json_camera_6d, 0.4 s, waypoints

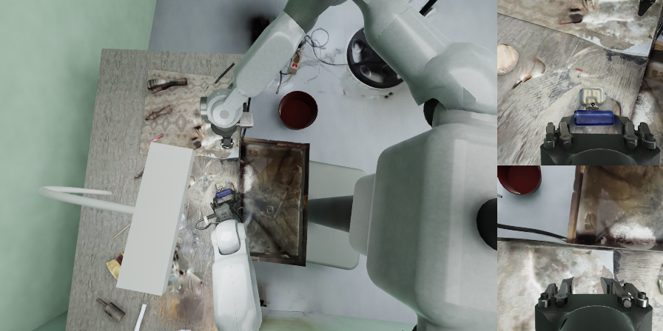R -76 -92 958, -5 16 99, 5 99 -16, 43. L -92 107 987, -18 -35 92, 93 -35 5, 61. Camera 1105, 0 -15 -99
{"right": {"position": [-0.076, -0.092, 0.958], "rotation": [0.998, -0.037, 0.056, 0.045, 0.986, -0.157], "gripper": 0.043}, "left": {"position": [-0.092, 0.107, 0.987], "rotation": [-0.310, -0.869, -0.386, 0.934, -0.354, 0.045], "gripper": 0.061}}

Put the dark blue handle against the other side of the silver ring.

{"right": {"position": [-0.076, -0.092, 0.958], "rotation": [0.997, -0.042, 0.059, 0.051, 0.986, -0.158], "gripper": 0.045}, "left": {"position": [-0.095, 0.104, 0.989], "rotation": [-0.308, -0.871, -0.383, 0.934, -0.353, 0.052], "gripper": 0.050}}
